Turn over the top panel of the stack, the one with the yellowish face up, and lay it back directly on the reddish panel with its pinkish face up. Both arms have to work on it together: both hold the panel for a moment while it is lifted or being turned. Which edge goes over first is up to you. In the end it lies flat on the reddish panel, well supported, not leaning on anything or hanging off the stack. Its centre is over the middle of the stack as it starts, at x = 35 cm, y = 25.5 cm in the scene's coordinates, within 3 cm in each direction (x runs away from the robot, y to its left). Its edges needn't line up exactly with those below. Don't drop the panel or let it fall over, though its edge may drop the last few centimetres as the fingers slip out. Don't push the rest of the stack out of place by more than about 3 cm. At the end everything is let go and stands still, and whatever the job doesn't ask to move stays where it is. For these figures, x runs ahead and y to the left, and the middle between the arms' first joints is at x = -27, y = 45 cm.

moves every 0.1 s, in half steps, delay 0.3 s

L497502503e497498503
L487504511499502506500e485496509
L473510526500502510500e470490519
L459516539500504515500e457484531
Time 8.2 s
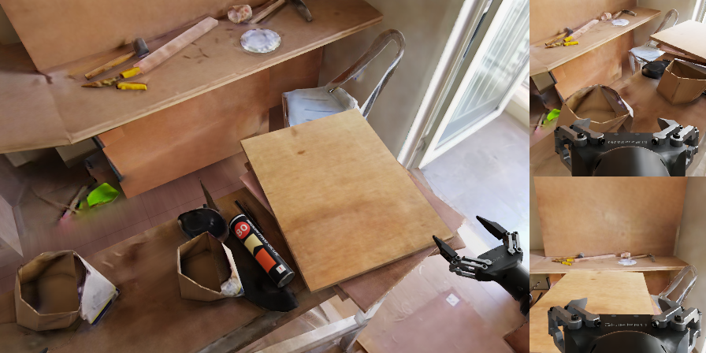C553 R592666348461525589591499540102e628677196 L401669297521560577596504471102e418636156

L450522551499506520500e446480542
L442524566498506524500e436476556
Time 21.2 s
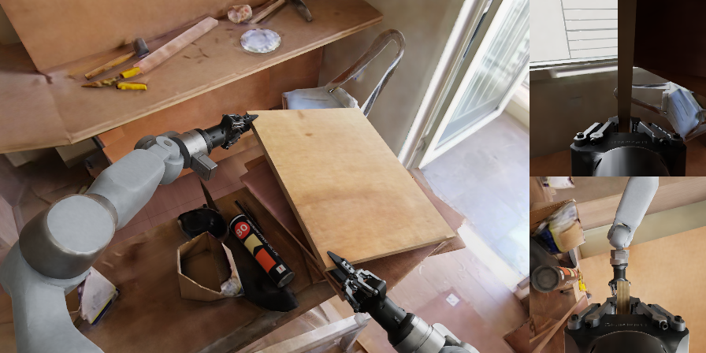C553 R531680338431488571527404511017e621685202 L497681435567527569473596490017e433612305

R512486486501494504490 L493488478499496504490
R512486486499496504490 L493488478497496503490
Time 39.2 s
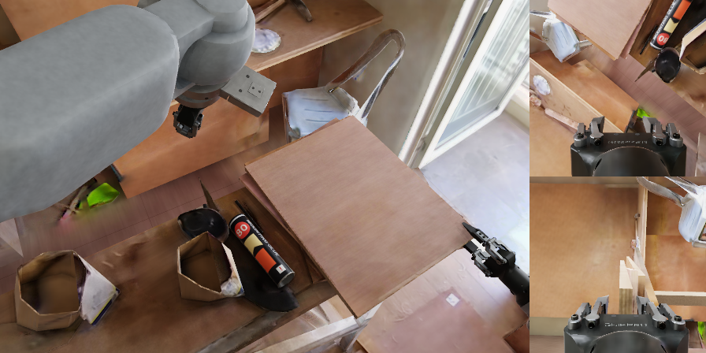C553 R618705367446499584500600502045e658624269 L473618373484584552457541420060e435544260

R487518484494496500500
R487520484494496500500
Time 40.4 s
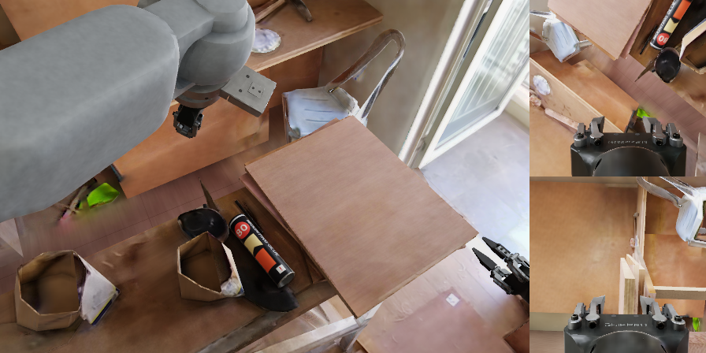C553 R625702354444501583503600500052e663620255 L473618373484584552457541420060e435544260

R489504487
R489506485
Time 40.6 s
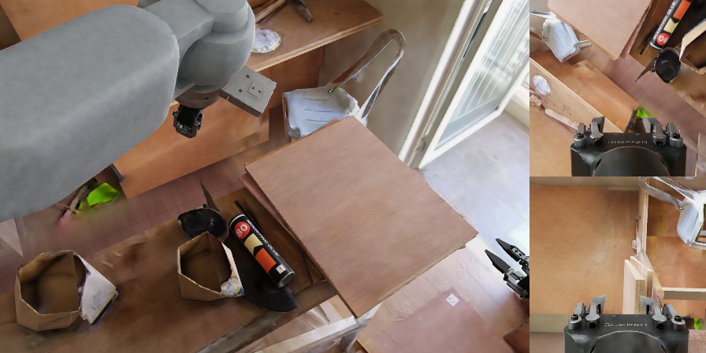C553 R628698352445500584502600501052e664619247 L473618373484584552457541420060e435544260

R490508483
R490508483
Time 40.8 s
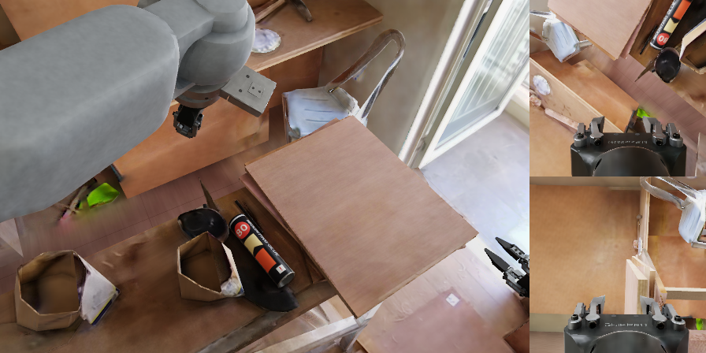C553 R627697353445500584502600501052e664619247 L473618373484584552457541420060e435544260

R489508485
R491508485
R490508483
R492508483
R492508483
R490508483
R490508483
R490508483
R490508483
R490508483
R493506488
R496504493
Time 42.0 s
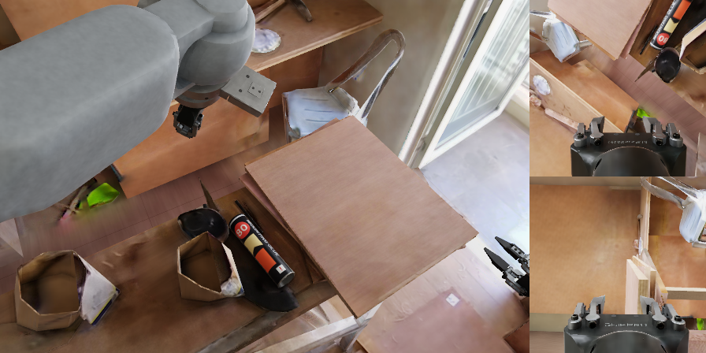C553 R627697353445499584501600501052e664619247 L473618373484584552457541420060e435544260

R497502495
hold
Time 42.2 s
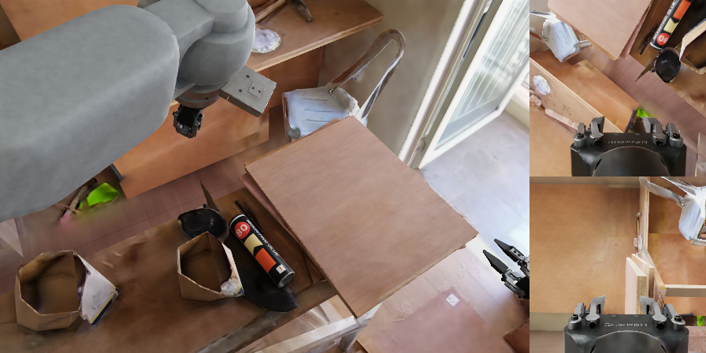C553 R626697352444500583500600501052e664619247 L473618373484584552457541420060e435544260

hold
hold
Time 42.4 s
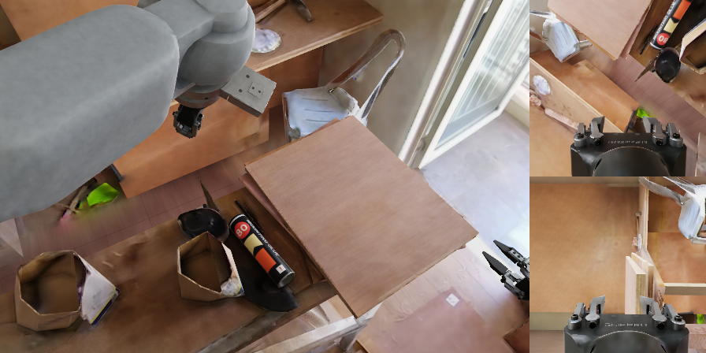C553 R626698351444500583500600500052e664619247 L473618373484584552457541420060e435544260

done
